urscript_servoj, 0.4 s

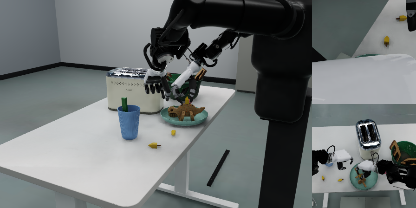R joints 74 -21 -4 90 -67 8 -18, 336 44 44, -47 62 -62, 85 50 -14, 29, tips -45 122 184, -47 172 203, -49 123 148, -68 130 137, -88 137 128. L joints -86 39 20 -88 81 -5 -7, 394 118 71, -36 -30 -89, 72 -69 -6, 35, tips 36 109 189, 39 180 200, 43 125 148, 65 130 141, 85 134 133. Camera -102 1095 403, 46 -83 -31, -88 -48 0
servoj([1.2932, -0.3624, -0.0688, 1.5709, -1.1655, 0.1396, -0.3113]) # right
rq_move(176) # right
set_thumb([-0.045, 0.122, 0.184]) # right
set_index([-0.047, 0.172, 0.203]) # right
set_middle([-0.049, 0.123, 0.148]) # right
set_ring([-0.068, 0.130, 0.137]) # right
set_little([-0.088, 0.137, 0.128]) # right
servoj([-1.4936, 0.6789, 0.3417, -1.5301, 1.4079, -0.0926, -0.1154]) # left
rq_move(160) # left
set_thumb([0.036, 0.109, 0.189]) # left
set_index([0.039, 0.180, 0.200]) # left
set_middle([0.043, 0.125, 0.148]) # left
set_ring([0.065, 0.130, 0.141]) # left
set_little([0.085, 0.134, 0.133]) # left

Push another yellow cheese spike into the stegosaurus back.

servoj([1.3354, -0.3942, -0.0431, 1.6042, -1.1261, 0.1758, -0.3261]) # right
rq_move(157) # right
set_index([-0.047, 0.171, 0.203]) # right
servoj([-1.2845, 0.7526, 0.3244, -1.7386, 1.3059, 0.1907, 0.2160]) # left
rq_move(147) # left
set_thumb([0.036, 0.110, 0.189]) # left
